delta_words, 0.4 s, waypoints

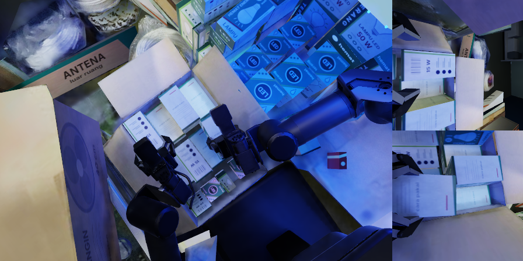R 81 1039 83, -21 93 30, 87 4 49, 65. L -135 1014 43, -39 77 51, 80 0 60, 83. Camera 1175, 0 100 9, 100 0 0

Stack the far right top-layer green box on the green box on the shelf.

R right 19 up 87 near 23 tipaway 3 ccw 3 tipleft 23 close 4 L right 0 tipaway 0 open 1
